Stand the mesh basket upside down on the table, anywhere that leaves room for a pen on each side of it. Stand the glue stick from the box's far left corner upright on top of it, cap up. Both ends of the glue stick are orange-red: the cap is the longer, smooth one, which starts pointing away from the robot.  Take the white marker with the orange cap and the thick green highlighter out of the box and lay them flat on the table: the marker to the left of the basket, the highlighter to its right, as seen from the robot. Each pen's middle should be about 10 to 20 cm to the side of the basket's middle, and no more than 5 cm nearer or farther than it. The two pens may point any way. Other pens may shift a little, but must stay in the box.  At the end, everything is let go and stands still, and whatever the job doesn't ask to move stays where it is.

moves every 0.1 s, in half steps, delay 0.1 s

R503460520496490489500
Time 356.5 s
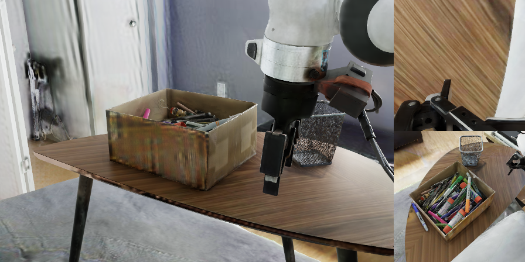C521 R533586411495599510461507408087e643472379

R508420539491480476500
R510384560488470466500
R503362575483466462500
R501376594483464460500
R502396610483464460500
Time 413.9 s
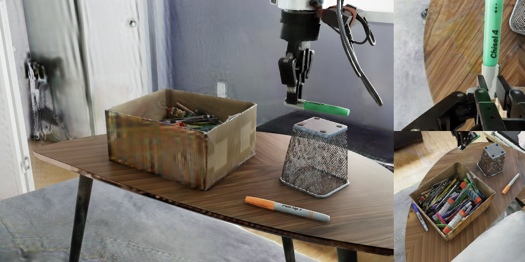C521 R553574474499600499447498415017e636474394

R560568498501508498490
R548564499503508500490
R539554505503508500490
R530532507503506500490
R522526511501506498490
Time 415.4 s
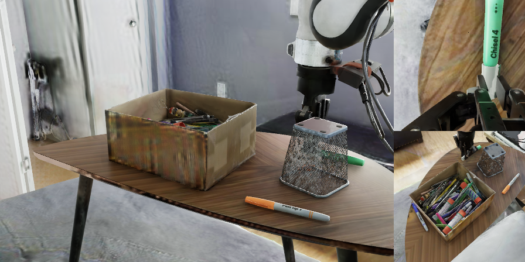C521 R561597472500600499444499417017e634475396

R510498513
R510498513
R510498513
R510498513
R508498509
R504498505
hold
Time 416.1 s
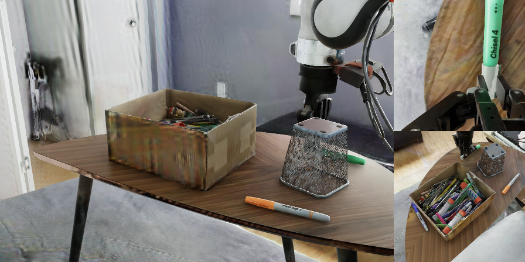C521 R563597474500600499443499418017e635475397

hold
hold
hold
R498498499501500498514
R498498499501498498512
R498498499500498500512
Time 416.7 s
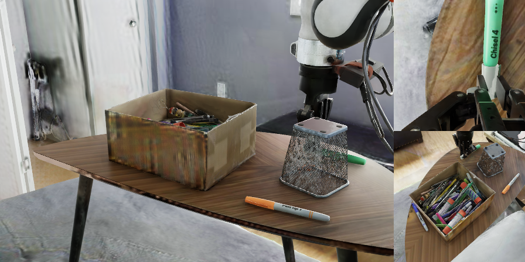C521 R563597474500600499442499418021e635475397

R497498498500498500505
R497498498
R497498498
R497498498
hold
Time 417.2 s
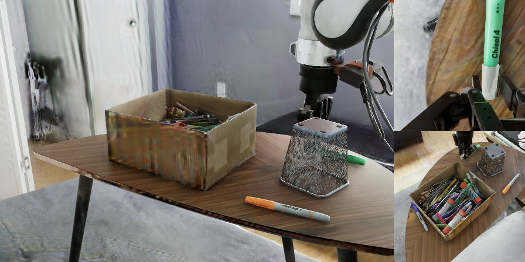C521 R563597474500600500443500418029e635475397

hold
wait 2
R499452502
R499406502
R497366498
R496340492
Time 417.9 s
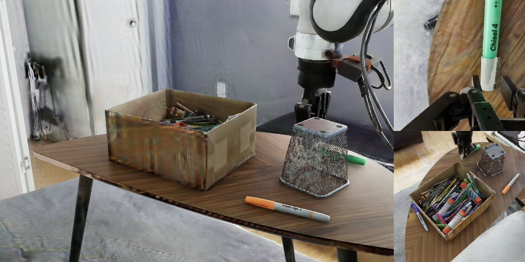C521 R561592475500600500443500418029e635474396

R469346484493498502500
R443364479490494503500
R420406477486494505500
R404440475485494506500
R397466477482494507500
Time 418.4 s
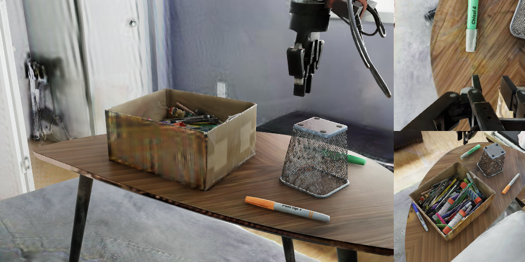C521 R553567474497600500446498416029e639473392

R424488485485496504500
R423494489483496502500
R417492487482494504500
R404486485482494504500
R424486485485494504500
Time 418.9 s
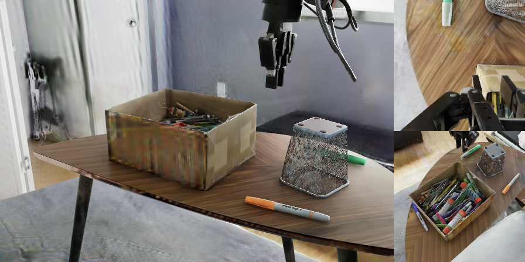C521 R539563471495600495449493414029e632475396

R421490485486494505500
R415492486485494506500
R403490482484494505500
R424492485485494504500
R418494486485494504500
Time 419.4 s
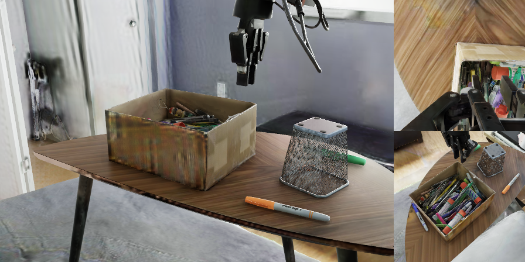C521 R526562470493599491452489413029e625478401

R412496486485496504500
R402494483484494505500
R422496486486496505500
R418496486488496503500
R414496485486496505500
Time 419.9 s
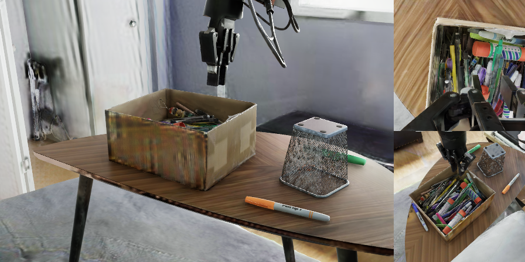C521 R511562468491599487456484412029e615484407

R405492483485496504500
R419494484488498503500
R427494487488500503500
R434496488488500503500
R441492488488500503500
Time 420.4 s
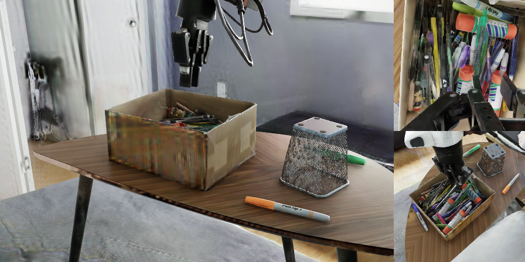C521 R498562466489598484459481411029e606490411

R447492487488500503500
R454492488489500502500
R461492488489500502500
R465492486489500502500
R468492486489500502500
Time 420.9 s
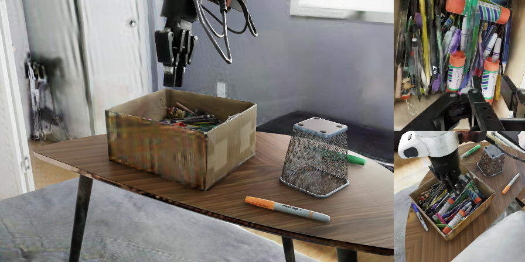C521 R491562466489598481460478411029e601496414

R468492486490500503500
R469494484490500503500
R476494485492500501500
R484494485492500501500
R488492486492502501500
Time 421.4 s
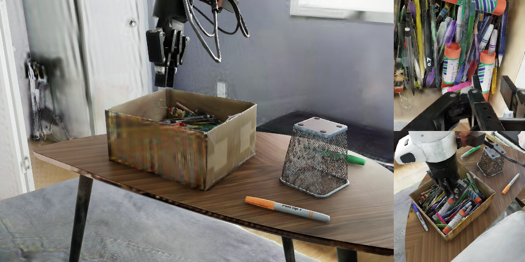C521 R487562466488597481461477411029e598499416

R492492487492502501500
R492492487492502501500
R494492485490502500500
R496494489493500500500
R496498495
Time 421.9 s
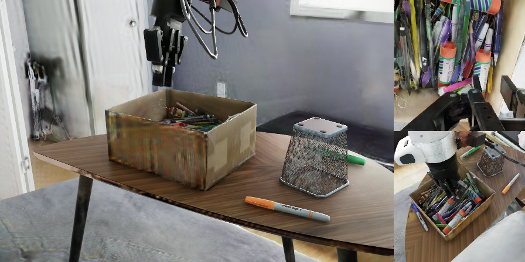C521 R487561464488597478461475411029e597500416

hold
hold
hold
hold
hold
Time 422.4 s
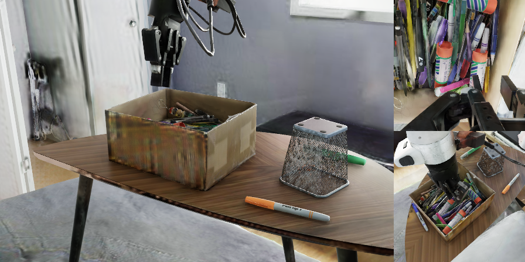C521 R486561464488597477461474412029e596501417

hold
R498528496498502496500
R492558491496502492500
R485582486494502488500
R484572488496502489500
R484570485497502490500
R486558485498500493500
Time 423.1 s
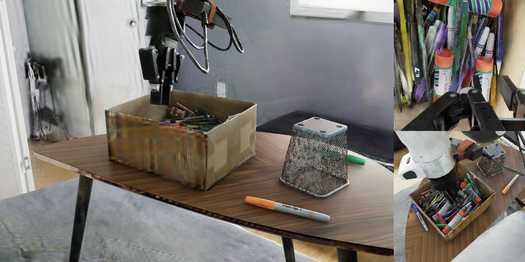C521 R486570463492596474459473413029e594505418

R489550484499500494500
R491536488
R492532491
R490528493
R490524493
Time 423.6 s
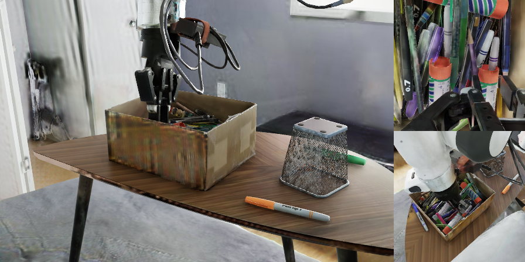C521 R485580460496596471457472414029e591509419

R490526493
R490526493
R493526492
R493528492
R496528492
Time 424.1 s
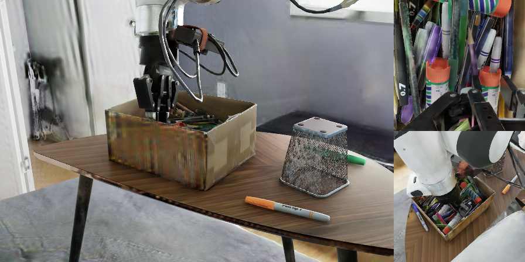C521 R484583459497596471457472414029e590510419

R495522494
R496516495
R496516495
R496516495
R496516495
R496514495
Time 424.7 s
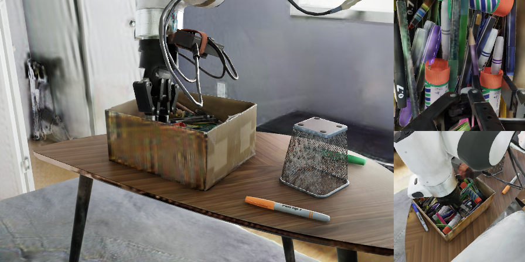C521 R484584459496596471457472414029e590510419

R500514493
R506514492
R509514492
R510514493
R510514493
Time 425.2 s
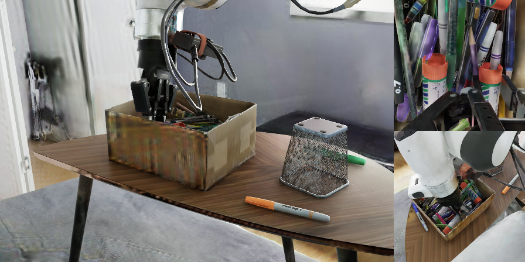C521 R482584459494596473457473414029e591509418

R510514493
R510514493
R510514493499498494500
R510514493499498494500
R510514493499498494471
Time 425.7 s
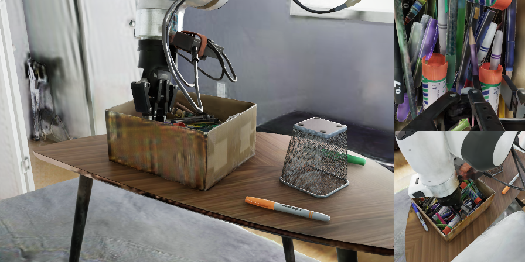C521 R482584459493596473457473414029e591508418

R510514493499498494471
R510514493499498494473
R509514494499498494477
R509514494499498494477
R509514494499498494477
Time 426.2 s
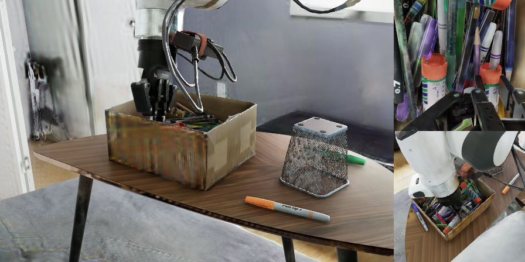C521 R482584459493596473457473414023e592507417

R509514494499498494490
R509514494499498494490
R509514494499500494490
R509514494499500494490
R509514494499498494490
R509514494499498494490
R509514494499498494490
R509514494499498494490
R509514494499498494490
R509514494
R509514494499498494490
R509514494
R509514494499498494490
R509514494
R509514494
R509514494
R509514494
R515490496501500498490
R518466499503502502490
R534430495502494514490
R546394492499488524490
R561380489498480539490
R575380481495476546490
R585404477496474552490
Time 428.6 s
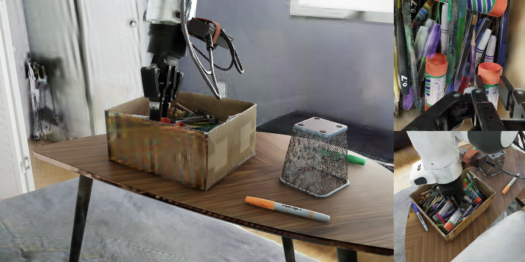C521 R486575459484595474464470412023e599498414

R591430476496476552490
R594450476499476552490
R590458478500478553490
R587458478502478554490
R583454480502480557490
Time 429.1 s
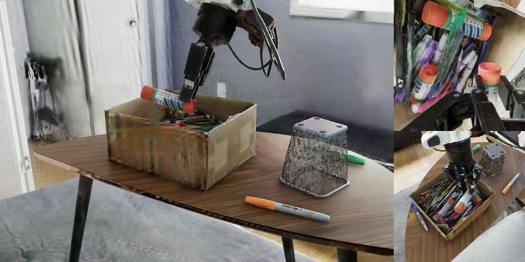C521 R499566455461586467488459410023e618482406

R580450483504480558490
R576448485505480559490
R577446488505480559490
R576446490505480559490
R575444487505478559490
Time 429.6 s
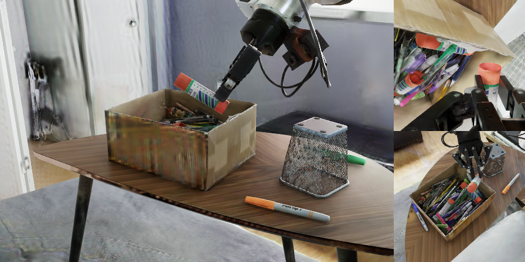C521 R513564451441570460511458410023e631475397

R575442484504476561490
R574440486503476562490
R572438487503478562490
R573438490502478564490
R572438492503478565490
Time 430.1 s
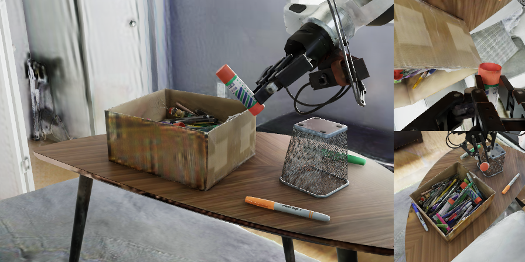C521 R529563446429551451534464413023e639473393

R570438493503478565490
R571438496505480566490
R570438498505482566490
R569442502504482568490
R570450508504482568490
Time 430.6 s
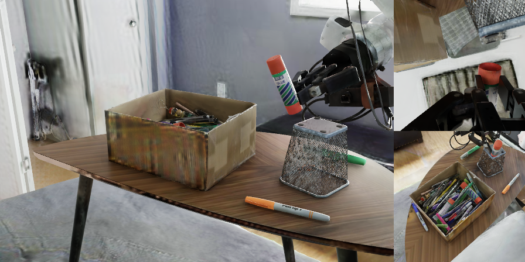C521 R545560440424526440555477420023e642473395

R565458514503484565490
R546466522503488552490
R529486527505492539490
R517498528505492529490
R512498527506494525490
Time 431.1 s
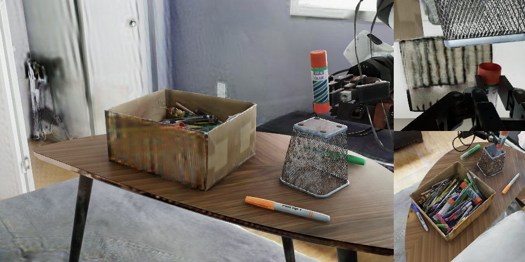C521 R555560437425506435565491424023e640475402

R508498529507494520490
R506494532507496518490
R506490535506496515490
R505488536506496515490
R505486536506496515490
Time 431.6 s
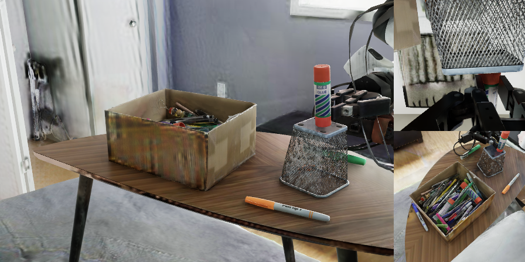C521 R556565436425503434566493425023e638476406

R505488536506496515490
R504488538506496515490
R502486537508496513490
R502486537508498513490
R502486537509498512490
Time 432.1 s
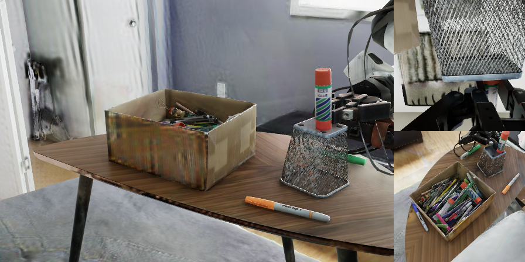C521 R556567436425502433566494426023e637477408

R502486537509498512490
R502486537509498512490
R502486537509498512490
R502486537507498510490
R501486531504498508490
R500486520504498505490
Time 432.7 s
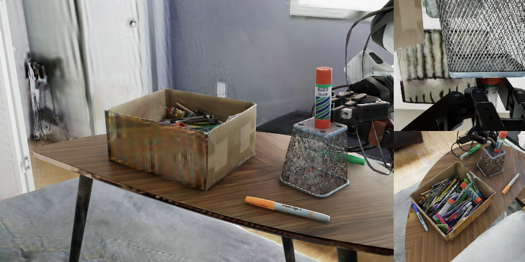C521 R557567438425501434566497425023e636478410

R498488509
R498490499
R499492494
R499494492
R499496492
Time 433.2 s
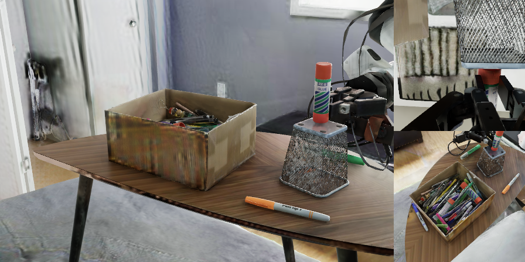C521 R557565442426500433567500426023e635479412

R498496493
R498496493
R498496493
R498496493
R499496494
R499498494
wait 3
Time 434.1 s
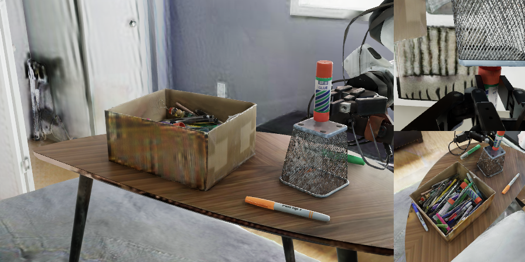C521 R557564441426500432568501426022e636478411

R499504502
R499504504
R499504504
R498504506
R499502504
hold
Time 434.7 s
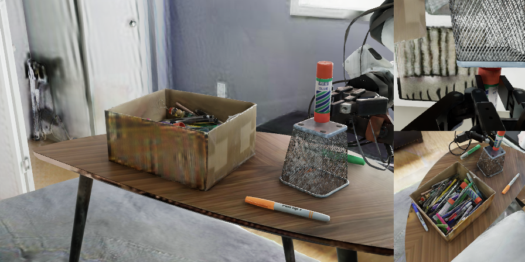C521 R557565440426500433567500426022e636478411

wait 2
R499504502
R499508502
R499510502
R499512502
R500512500
R500512500
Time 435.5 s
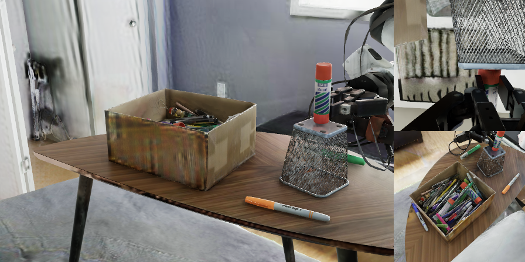C521 R557565441426501433567500426022e636478411

R498510499499498502532
R500510500499498502532
R499510502499498502532
R499510502499498502525
R499510502499498502516
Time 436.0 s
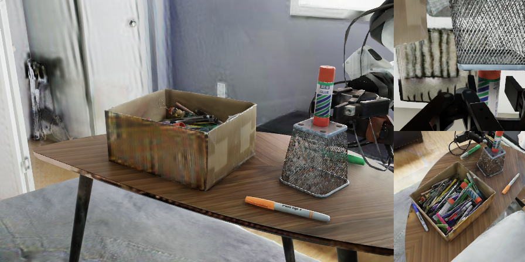C521 R557566441426501433567500426043e636478411

R499508502499498502507
R499506502
hold
R499498504
R499494504
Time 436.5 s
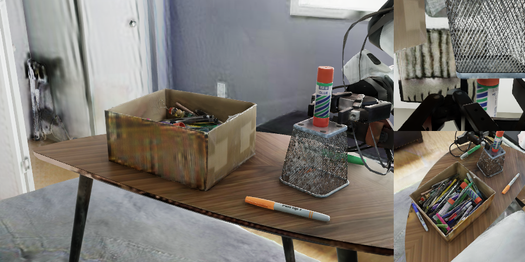C521 R557567440426501433567499426054e635479412

R500494503
R500494500
R501496498
R516480509
R529464522
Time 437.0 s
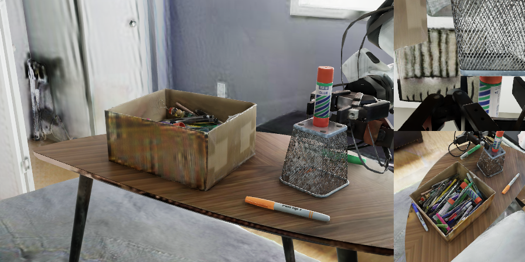C521 R556567441426501432568500426054e635479412

R547448541500500500514
R564438554500500497514
R576432562498502496531
R582428564499502494522
R560446543499500494519
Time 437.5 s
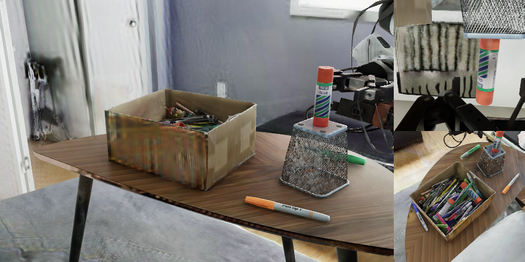C521 R565558449426499433567502426072e637479413

R536466522498500493512
R513482502498498493500
R503490492498498493500
R503492490498498493500
R502492491498498493500
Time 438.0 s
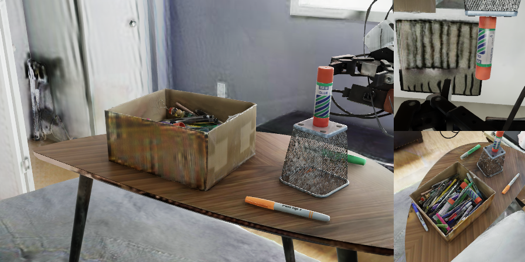C521 R570554454426499433567502426087e639479413

R502492491
R502492494
R502494497
hold
hold
